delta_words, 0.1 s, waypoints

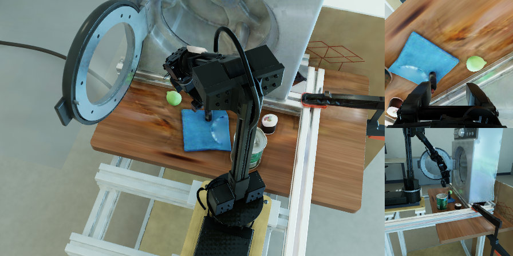R -1 759 535, 11 97 20, -64 -9 76, 49. Camera 861, 1 86 51, 100 -1 0

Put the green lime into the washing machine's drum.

R left 20 down 10 away 16 tipaway 2 ccw 12 tipright 5 open 1
